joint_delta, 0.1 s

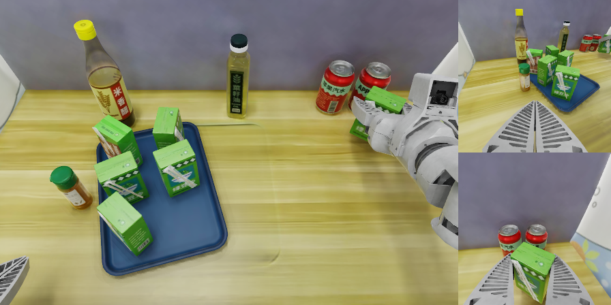R joints -71 6 -11 -125 7 -63 -24, 644 -164 100, 87 -10 -49, -11 -99 0, 77. L joints 128 16 -53 -135 -28 28 -46, 334 414 95, 80 -28 -53, -33 -94 0, 0. Camera 208 121 556, 58 0 -82, 1 -100 0

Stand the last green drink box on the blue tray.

R501501499498499501497492
